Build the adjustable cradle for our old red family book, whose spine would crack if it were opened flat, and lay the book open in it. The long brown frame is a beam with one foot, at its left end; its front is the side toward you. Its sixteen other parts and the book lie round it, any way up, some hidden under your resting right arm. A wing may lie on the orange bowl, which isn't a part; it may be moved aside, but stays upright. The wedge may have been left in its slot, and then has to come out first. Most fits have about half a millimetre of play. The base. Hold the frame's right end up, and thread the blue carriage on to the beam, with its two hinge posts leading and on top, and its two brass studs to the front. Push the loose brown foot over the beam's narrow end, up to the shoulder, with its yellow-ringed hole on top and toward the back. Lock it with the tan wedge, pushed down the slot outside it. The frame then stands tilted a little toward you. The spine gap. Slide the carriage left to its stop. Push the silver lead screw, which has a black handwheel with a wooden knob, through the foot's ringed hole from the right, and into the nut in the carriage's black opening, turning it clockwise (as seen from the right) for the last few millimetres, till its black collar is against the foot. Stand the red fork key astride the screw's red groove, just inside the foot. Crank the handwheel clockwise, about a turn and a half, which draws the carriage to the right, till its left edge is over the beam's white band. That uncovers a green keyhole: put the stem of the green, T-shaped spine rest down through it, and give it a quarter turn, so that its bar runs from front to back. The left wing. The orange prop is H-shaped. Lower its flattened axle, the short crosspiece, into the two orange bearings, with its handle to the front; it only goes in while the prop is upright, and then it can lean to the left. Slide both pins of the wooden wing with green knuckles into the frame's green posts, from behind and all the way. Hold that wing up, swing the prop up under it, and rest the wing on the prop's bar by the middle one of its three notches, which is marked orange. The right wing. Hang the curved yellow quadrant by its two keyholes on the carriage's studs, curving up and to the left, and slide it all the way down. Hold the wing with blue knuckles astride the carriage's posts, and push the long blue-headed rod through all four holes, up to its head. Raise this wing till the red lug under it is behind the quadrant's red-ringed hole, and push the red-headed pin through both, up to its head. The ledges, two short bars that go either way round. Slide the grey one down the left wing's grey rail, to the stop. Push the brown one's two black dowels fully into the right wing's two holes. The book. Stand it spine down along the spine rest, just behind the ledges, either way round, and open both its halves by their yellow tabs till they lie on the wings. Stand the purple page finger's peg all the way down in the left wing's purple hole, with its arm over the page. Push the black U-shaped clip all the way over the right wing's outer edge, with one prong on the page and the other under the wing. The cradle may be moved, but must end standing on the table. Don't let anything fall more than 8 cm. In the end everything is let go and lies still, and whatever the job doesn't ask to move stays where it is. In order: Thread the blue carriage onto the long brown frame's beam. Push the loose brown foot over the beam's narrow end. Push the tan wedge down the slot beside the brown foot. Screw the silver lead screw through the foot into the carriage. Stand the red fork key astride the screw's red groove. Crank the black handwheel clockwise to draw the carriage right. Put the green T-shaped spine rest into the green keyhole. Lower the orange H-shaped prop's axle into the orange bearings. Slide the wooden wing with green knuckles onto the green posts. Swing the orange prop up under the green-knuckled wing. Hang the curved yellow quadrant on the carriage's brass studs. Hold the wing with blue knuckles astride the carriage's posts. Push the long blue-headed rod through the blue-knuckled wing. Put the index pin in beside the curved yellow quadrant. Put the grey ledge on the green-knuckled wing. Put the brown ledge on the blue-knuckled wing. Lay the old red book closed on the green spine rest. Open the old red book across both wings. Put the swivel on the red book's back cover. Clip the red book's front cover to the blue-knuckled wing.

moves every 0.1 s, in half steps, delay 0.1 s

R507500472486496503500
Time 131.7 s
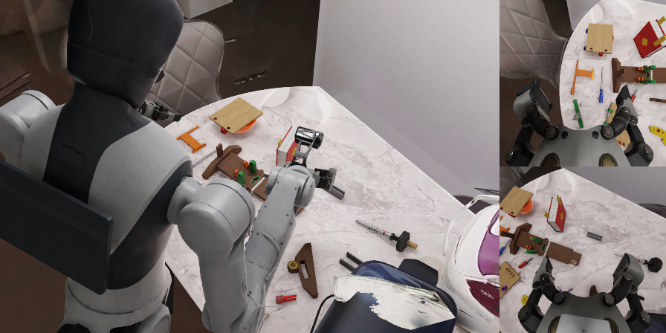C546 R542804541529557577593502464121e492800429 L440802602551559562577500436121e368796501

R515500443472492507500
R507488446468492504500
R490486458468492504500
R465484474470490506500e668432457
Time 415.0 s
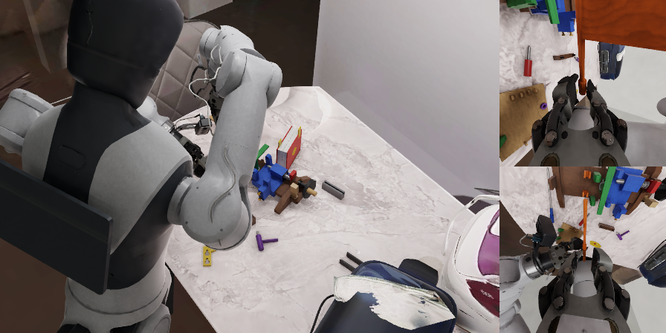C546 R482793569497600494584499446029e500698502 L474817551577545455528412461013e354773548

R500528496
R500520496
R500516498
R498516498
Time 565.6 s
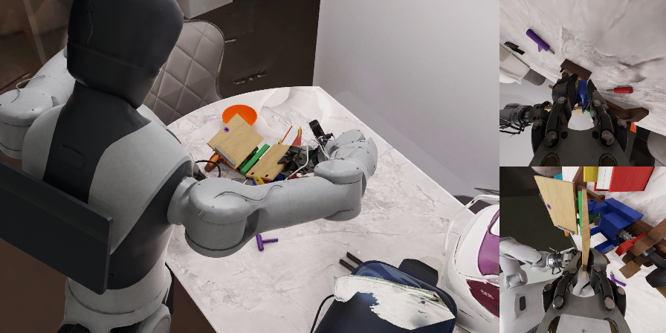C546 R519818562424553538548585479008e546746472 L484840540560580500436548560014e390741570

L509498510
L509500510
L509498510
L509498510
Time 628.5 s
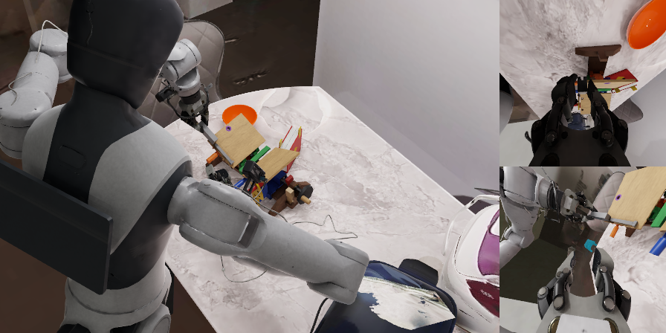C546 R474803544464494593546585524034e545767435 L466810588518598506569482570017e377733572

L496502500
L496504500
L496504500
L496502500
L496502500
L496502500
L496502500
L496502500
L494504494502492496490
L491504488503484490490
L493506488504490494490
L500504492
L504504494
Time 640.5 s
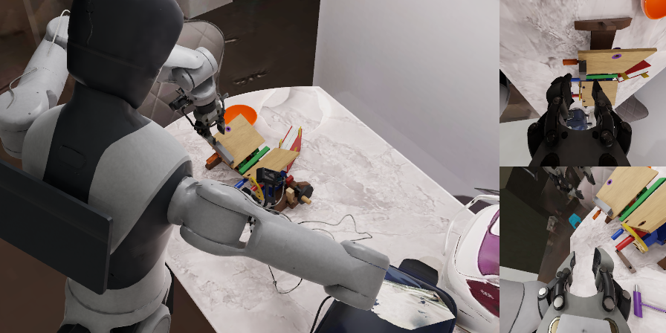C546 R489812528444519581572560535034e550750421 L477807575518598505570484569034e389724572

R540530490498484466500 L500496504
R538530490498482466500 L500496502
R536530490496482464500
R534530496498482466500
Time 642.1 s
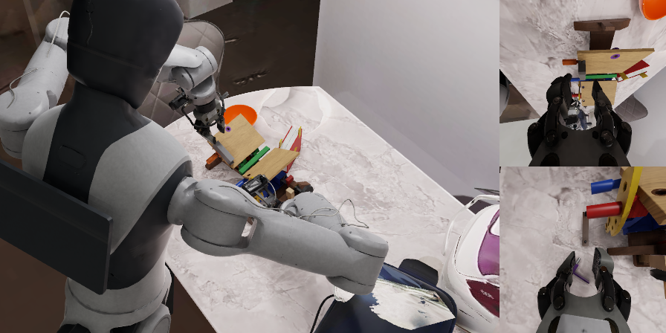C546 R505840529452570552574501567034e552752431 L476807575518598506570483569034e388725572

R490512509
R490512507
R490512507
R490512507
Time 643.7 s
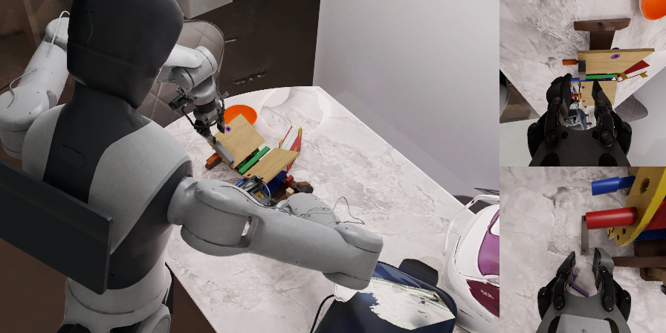C546 R501846533452570552574501567034e551757437 L476807575518598506570483569034e388726572

R492510508
R492510506
R494510506
R494508506
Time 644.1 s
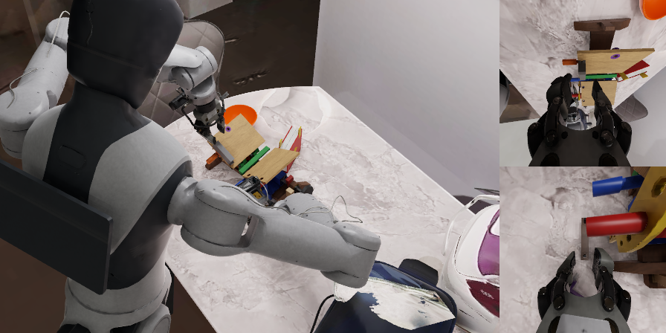C546 R500848535452570552574501567034e550758439 L476807575518598506570483569034e388726572

R496506504
hold
hold
hold
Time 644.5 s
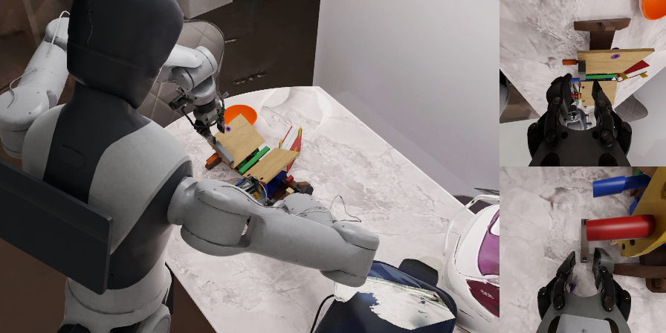C546 R499849535452570552574501567034e550759440 L476807575518598506570483569034e388726572

R500500500500498498466
R500500500500498498466
R500500498500500500480
R500500500500500500486
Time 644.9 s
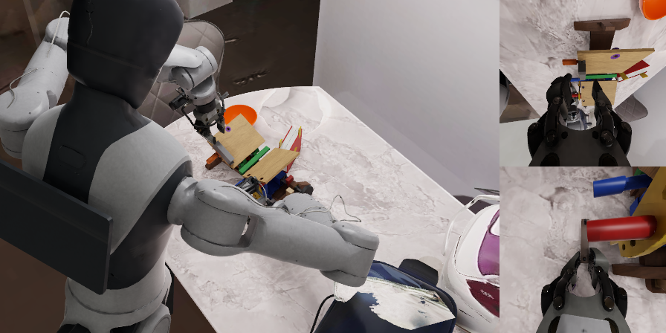C546 R499849535452570552574500567015e550759439 L476807575518598506570483569034e388725572

R500500500500500500486
R502500500500500500486
R502500500
R500500498
R500500498
hold
R498474494498500500490 L506496494506514500500
R497450490496502502490 L509492485514530501500
R491440476491506511490 L511490479516532503500
R484448459485510517490 L511492481516528503500
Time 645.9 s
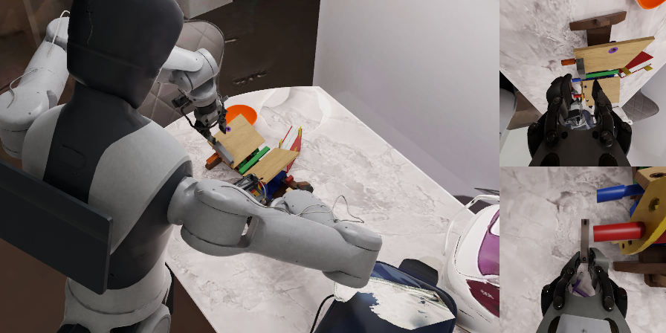C546 R498844533451571550575505566015e551756437 L478806574518598509579480558034e389725572

R484460457487508515490 L509494485512522503500
R486460457485510517490 L509492482512526503500
R483456451479512523490 L511490481516532503500
R492468468487508515490 L507494486510520501500e514468495
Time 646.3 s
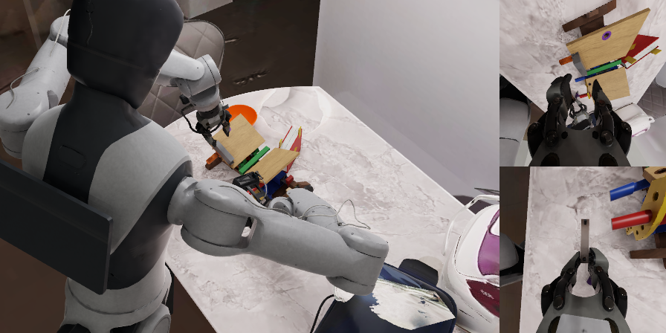C546 R494835523445570545578524559015e552752430 L480804571519597516589476540034e392723572

R497470474487508513490 L507494486512520501500e516462495
R490460466479512521490 L505490490520530503500
R492456466477514525490 L511490477518536505500
R496456470479514523490 L511492477518534505500
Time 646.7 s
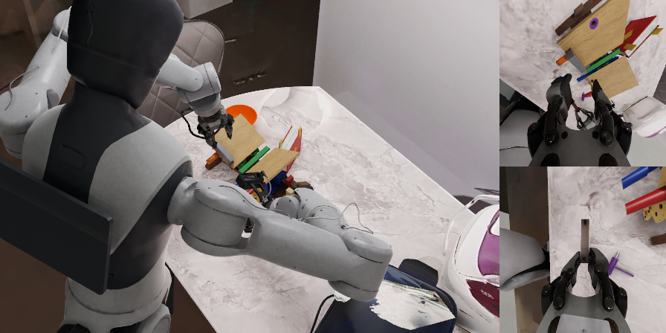C546 R491829516438568540577543547015e552748425 L482803569521595523595474520034e395718571

R501458476477514523490 L513490477518534503500e523456489
R501458480477512525490 L511490477518536503500e523446487
R505462486479512523490 L509486485522536505500
R511464489477514523490 L507490482520534505500
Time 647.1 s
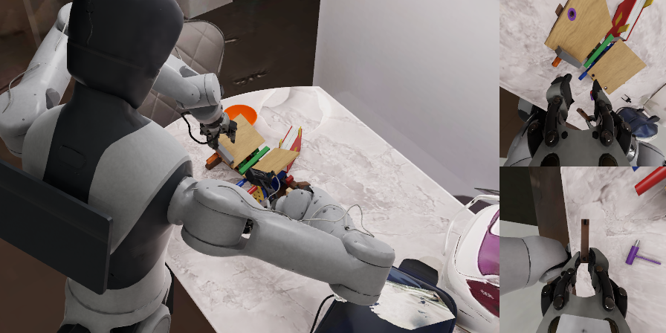C546 R489821510429561534570564531015e552744421 L484801564525592529597476492034e399712569

R512464493477516523490 L509492480518534503500
R514466495477516523490 L511492479518534505500e525452479
R514466495477514523490 L511492479518534505500e531438472
R516466499477514523490 L509486485520536505500
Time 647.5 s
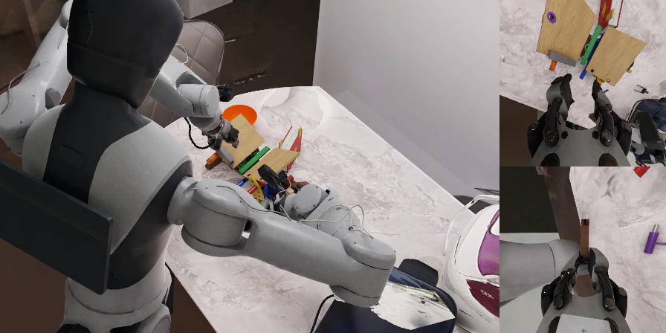C546 R490814508422553532559580510015e552742419 L487799560531589534592481465034e403707567

R516466499477514523490 L507490484520534505500
R516466499477514523490 L509490482520534503500e525452471
R516466501477516523490 L509492478518534503500e528442462
R516466501477516523490 L507488486520534505500
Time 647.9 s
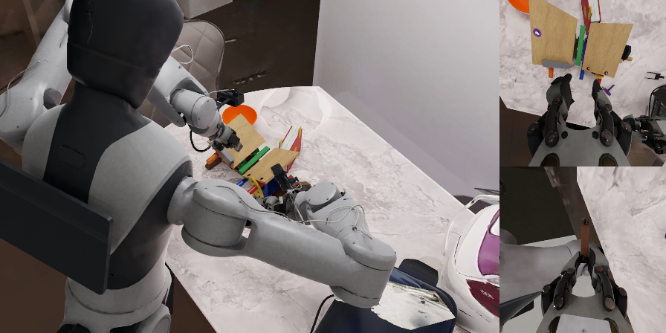C546 R492807507416544531542590489015e552742418 L490797556539584537580489441034e407698562

R516466501477514523490 L507490484520534505500
R516466503477514525490 L509490483520534505500
R518468507477514525490e498506494 L509492482518534505500e527448450
R520470509477514523490 L509490482518534503500e529446444
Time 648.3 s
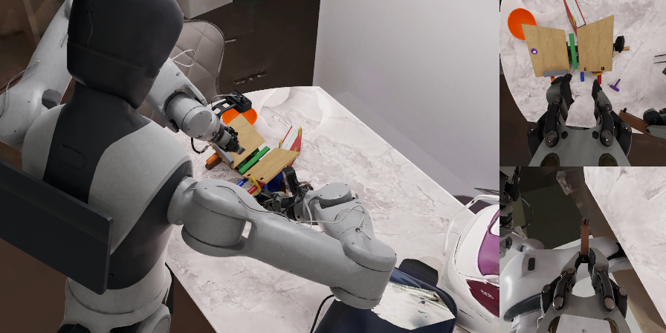C546 R495800507412533533523592468015e551741417 L493795552546580538563500422034e411691556

R521470511475514525490 L507488488522534505500
R521472513475514525490 L507490486522534505500
R525472521477514525490 L507492484520534505500
R525472525477514525490 L507492484518534505500
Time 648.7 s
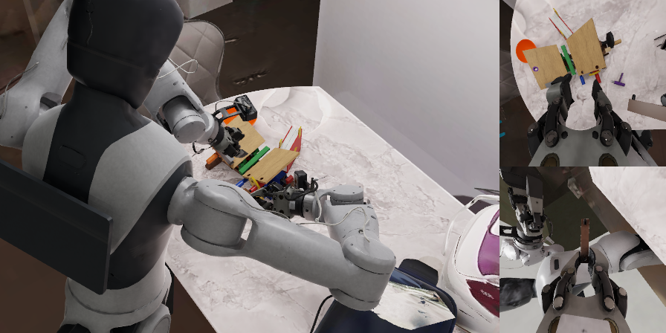C546 R499794510410523538501586450015e551742417 L495793549554576536541514410034e415683547

R530472532477514525490 L507490484520534505500
R532470538479514525490 L507490484520532505500
R538472546479514523490 L507492482518534503500
R541474552477514523490 L509492483518534503500
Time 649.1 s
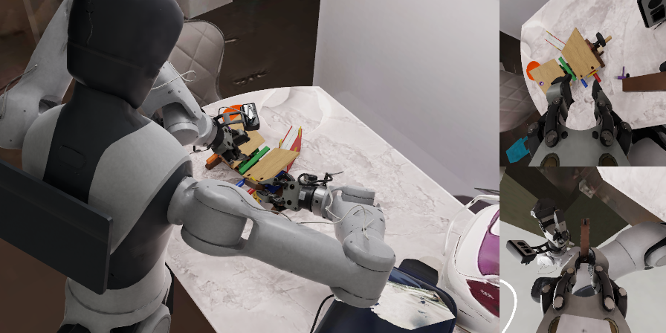C546 R505789516411514544480574436015e552744420 L498790544560573532517527405034e418678540

R543476558481514523490 L507492488518530505500
R543480558483512521490 L505492488518528505500e500494492
R532484546489508517490 L502494492514520503500e494500504
R515486525496504506490e499516512 L505496486510522501500
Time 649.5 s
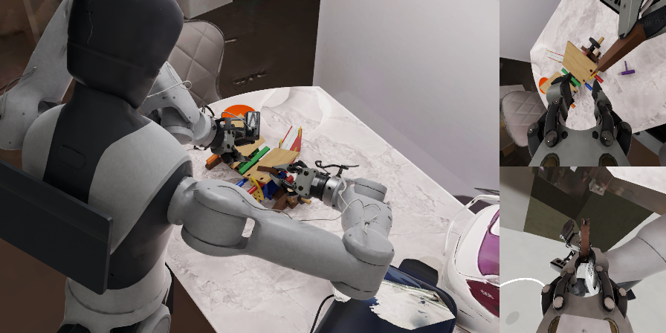C546 R513786526414507550463558428015e552747425 L500789542565571528496540408034e419676536

R502490508e498510500 L509494480514532503500
R500496502 L509492483518534503500
L509490485520532503500e499492490
R500496500 L511496485520530505500e500498498
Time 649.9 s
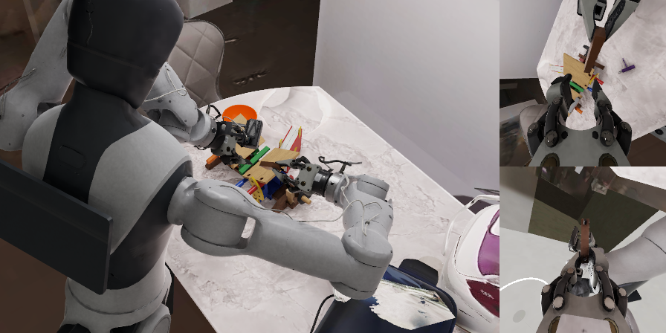C546 R515785528414507551461557427015e552748427 L502787537569569520475549417034e419674532

R500496500 L513500485514528503500
R500496502 L509500489508518502500
R500494502 L508504504504504500500
R500494502 L510508503e501514522
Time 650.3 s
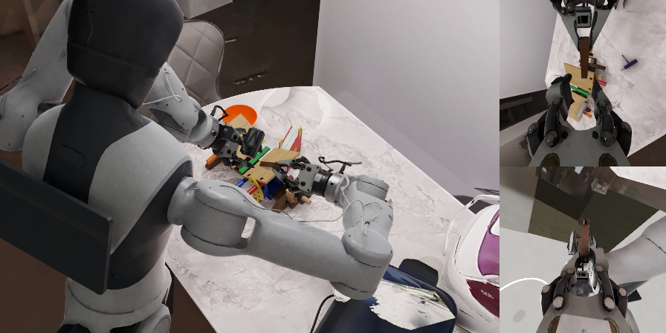C546 R515785528414507551461557427015e552748427 L505787535571569515461556426034e420674532

R500496502 L508510504e500518530
R500496500 L510510499
R500496500 L510508499
R500496502 L510510499500502500500
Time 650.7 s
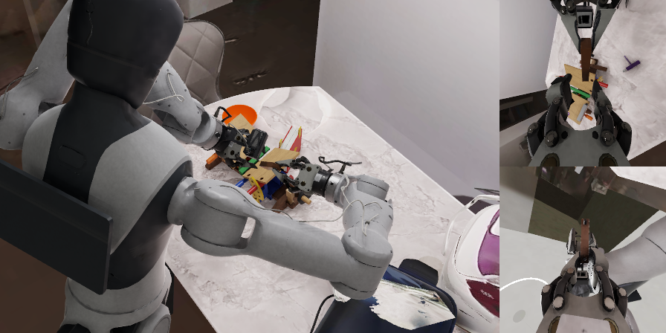C546 R515785528414507551461557427015e552748427 L507789535571569515462556426034e421677535

R500496502 L504506502e499512516
R500496502 L500504502e495508516
R500494502
R500496500
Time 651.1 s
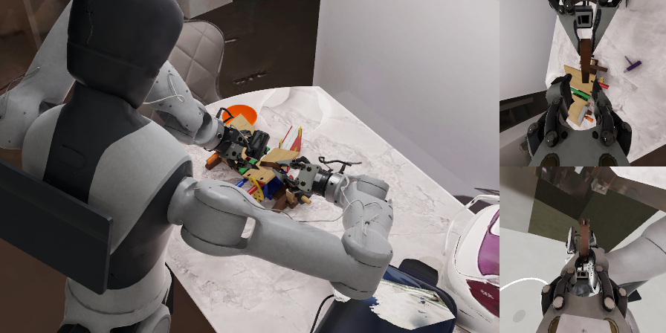C546 R515785528414507551461557427015e552748427 L508790536571569515461556427034e421679537

R500496500
R500496500
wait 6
L496504498502496492500
L494508496503490484500
L496520492500494492500
L506524492e509526520
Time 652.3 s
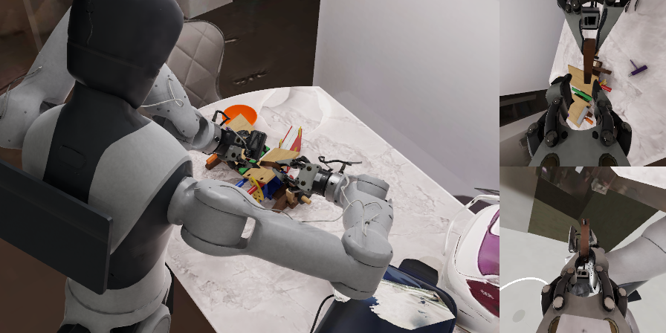C546 R515785528414507551461557428015e552748427 L508790536575563519469560426034e422681539

L510512501e501520520
L508510502
L510508501
L510510501
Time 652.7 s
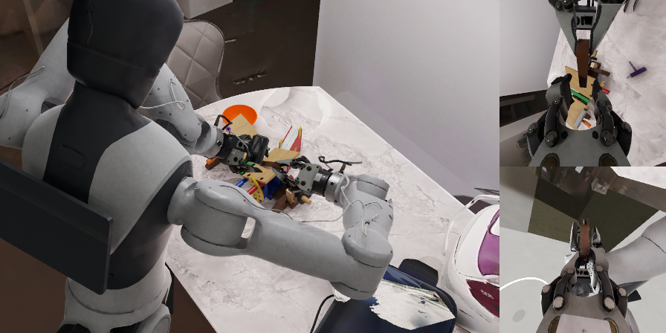C546 R515785528414506551461557428015e552748427 L510792536575563519469560426034e423685542

L508512502
L508512504e501520518
L508512504e499520520
L506506502
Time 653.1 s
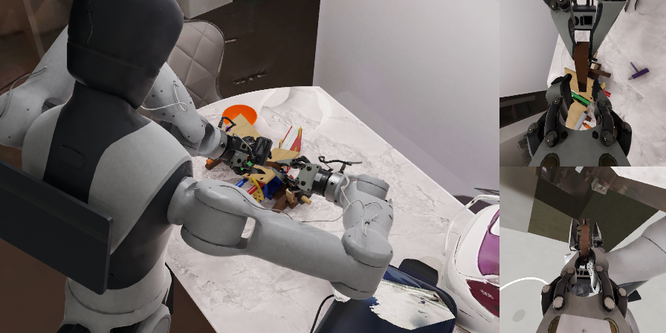C546 R515785528414506551461557428015e552748427 L512794536575563519468560426034e424687543

hold
hold
hold
hold
L500502500500502500466
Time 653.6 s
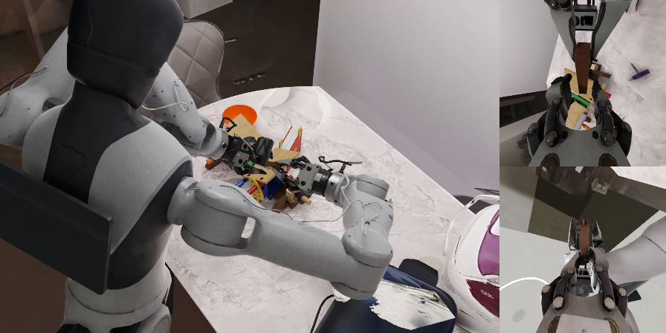C546 R515785528414506551461557428015e552748427 L512795537575563519469560426034e424689544

L500502500500502500466
L500500502500500500480
L498500502500498500486
L498500502500500500486
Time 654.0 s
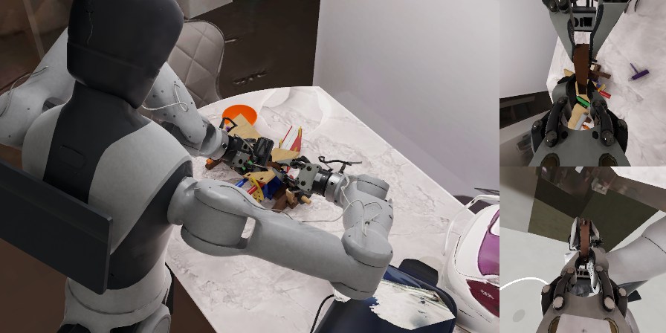C546 R515785528414506551461557428015e552748426 L512795536575563518468560426015e424689544

L498502502500500500486
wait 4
R500500500500500500518
R500498500500500500518
R500498500500500500514
hold
hold
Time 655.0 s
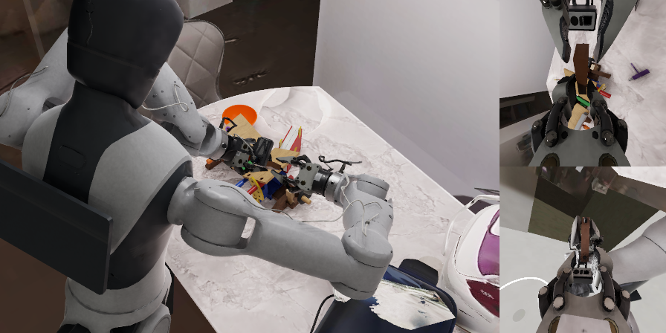C546 R514784528414506551461557428031e552748426 L512795537575563518468560426015e424688544

hold
R521500487 L487498519497504516490
R543498474 L472496540492510530490
R552520491491506486500 L475496561493510528490
R543542510485510475500 L473512563493510528490e473496521
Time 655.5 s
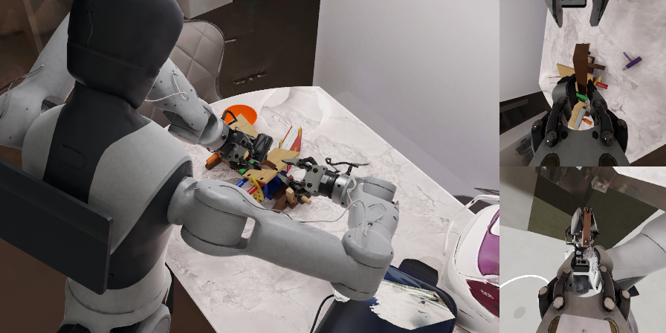C546 R519784526414508551462557427031e552747425 L508797540565575511455550426015e421685545

R529548523482510471500 L471528558492510530490e483514527
R522550529480512469500 L473534559492510530490
R507526520489506481500 L486522537497506516490
R503522518491504484500 L488526535497504514490
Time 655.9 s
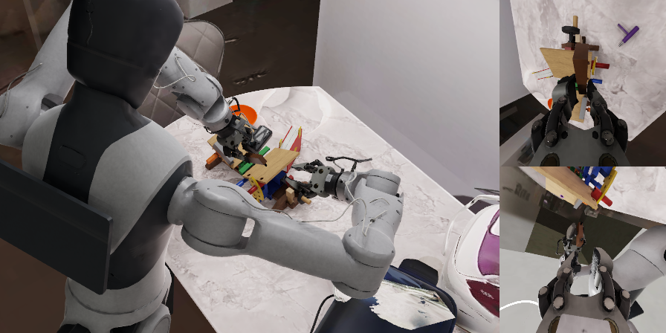C546 R525794530422531555467555423031e553746425 L501802550548588501440534427015e418687548

R511540525487508477500 L476544533491510524490
R505530522489504481500 L484538537495506520490
R499508510496500492500 L491536526499504514490
R498502504 L493540518499506512490e511542517
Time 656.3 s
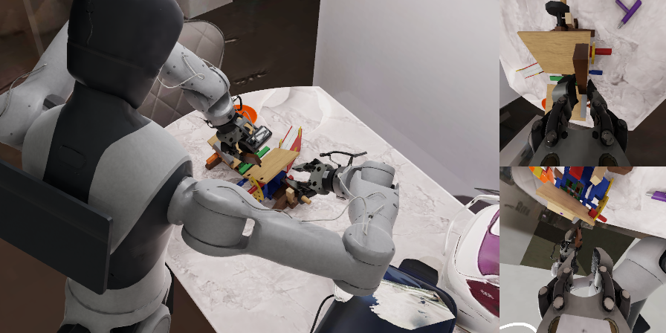C546 R527800533429544555471553420031e553746427 L497809556535593495433522429015e420692550

L493540516497504510490e507542520
L499530510496502506490
L499522510498502506490
L498514504
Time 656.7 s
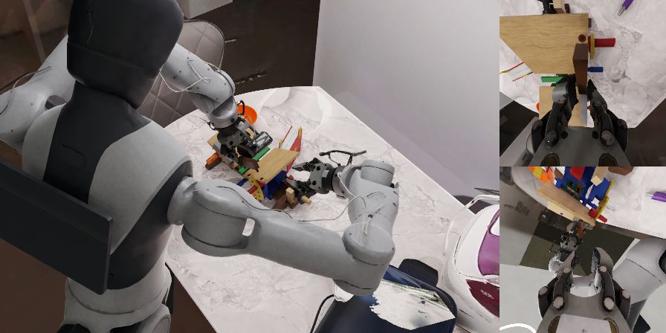C546 R527800534429544555471553420031e553746427 L496816559529596492429516431015e422699553

L504512502
L508512498
L508512498e500520508
L506512498e499520510
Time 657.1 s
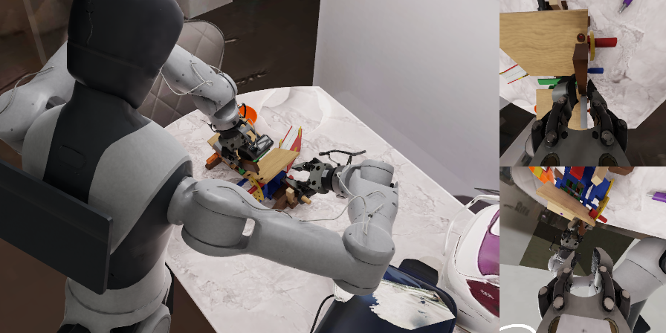C546 R527800534429544555471553420031e553746427 L496819559527596492429515431015e424702553

L510510495
L510510495
L508506498
L504502498
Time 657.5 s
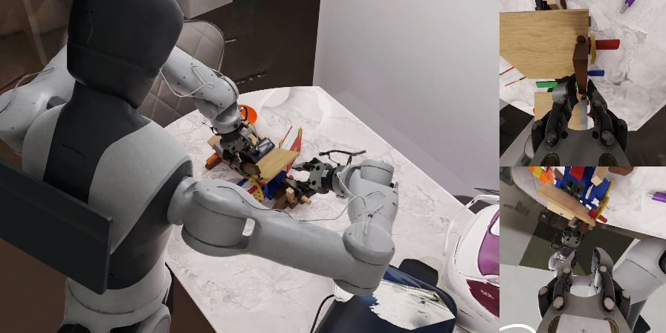C546 R527800534429544555471553420031e553746427 L497821559527596492429514431015e424704554

hold
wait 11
L502502500502496496490
L502502500505494490490
L496502496502496494490
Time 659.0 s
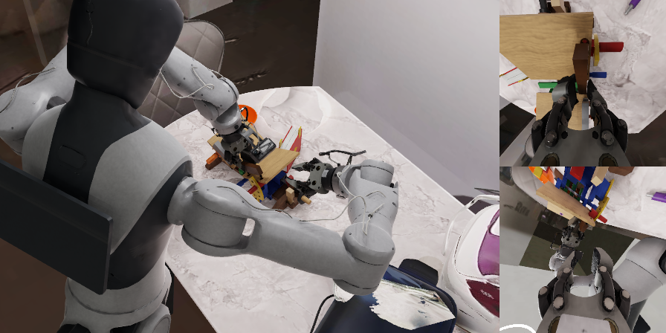C546 R527800534429545555471553420031e553746427 L498822559530595495431518430015e424704554

L496500496
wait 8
L500502500
L500504500502500500490
L502506500
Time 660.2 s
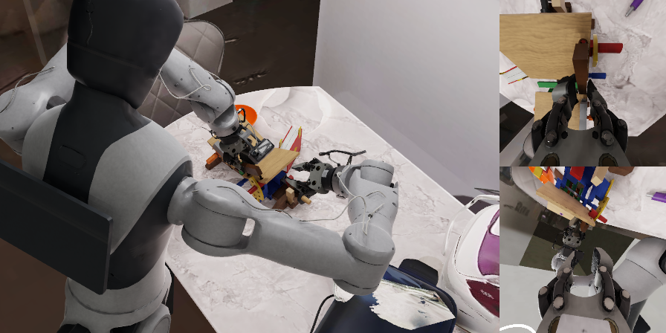C546 R527800534429545555471553420031e553746427 L498822559532595495432520429015e423704554

L502506498
L500508500
L500508502
L500508500
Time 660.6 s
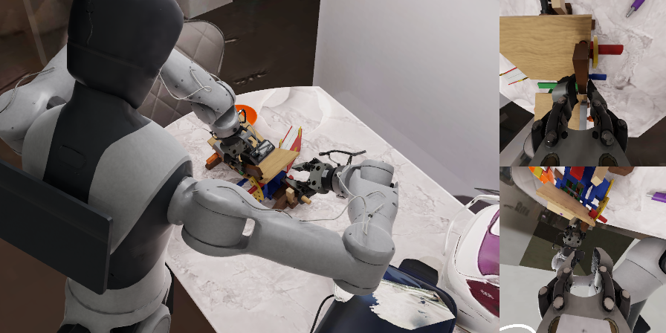C546 R527800534429545555471553420031e553746427 L498823558532595495432520430015e423704554

L500506500
L500508500
L502508500e496512508
L500506500e494510508
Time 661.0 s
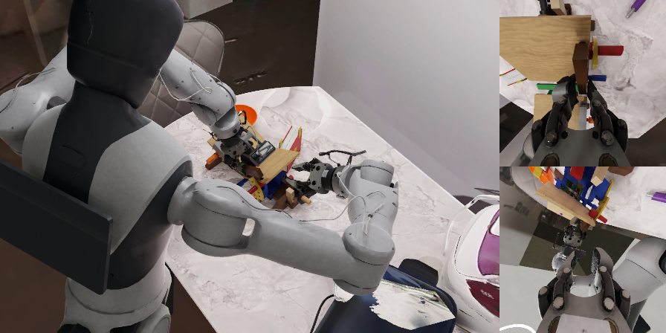C546 R527800534429545555471553420031e553746427 L499823558532595496432520430015e424705554

hold
hold
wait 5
L498502498500500504490
L496502496502500506490
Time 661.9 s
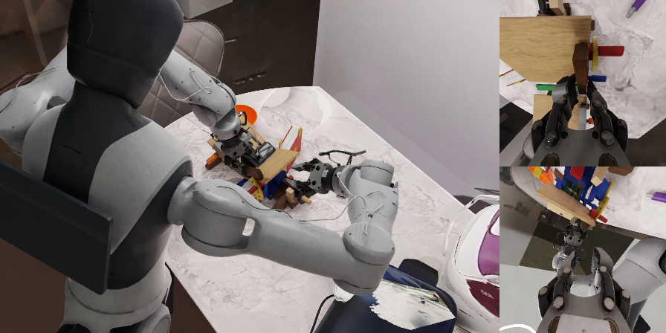C546 R527800534429545555471553420031e553746427 L499824558532595496432520430015e423706555

L498506494
L500506494
L500508494
L500510494
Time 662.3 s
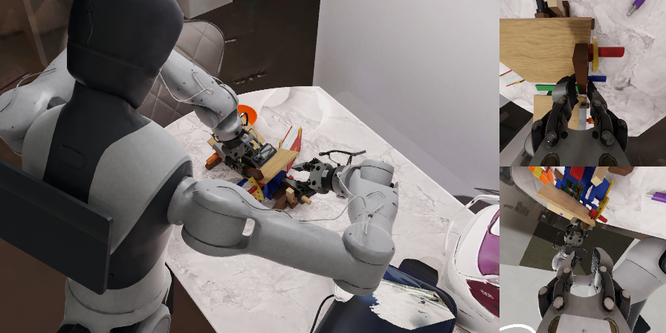C546 R527800534429545555471553420031e553746427 L499824558530595497431519430015e424707554

L500508494
L500508496e496512508
L498508496e494514508
L498508494
